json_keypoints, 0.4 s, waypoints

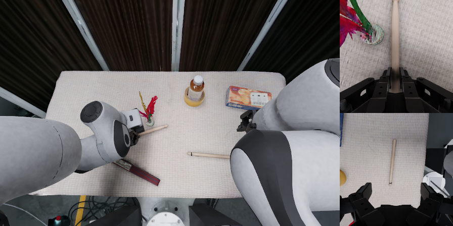R 322 -253 300, -3 0 -100, -100 1 3, 85. L 437 103 26, 6 -21 -98, -96 -28 0, 14. Camera 229 -38 788, 37 -2 -93, -3 -100 1
{"right": {"points": [325.4, -252.6, 419.7, 374.1, -253.4, 298.1, 269.2, -252.8, 301.4]}, "left": {"points": [430.2, 127.8, 142.8, 421.2, 98.4, 25.6, 453.4, 108.0, 25.5]}}

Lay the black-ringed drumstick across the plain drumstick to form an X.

{"right": {"points": [326.9, -255.3, 367.2, 367.6, -257.3, 246.2, 280.3, -254.2, 248.3]}, "left": {"points": [421.1, 116.4, 177.9, 420.2, 88.6, 60.7, 439.1, 95.4, 60.7]}}
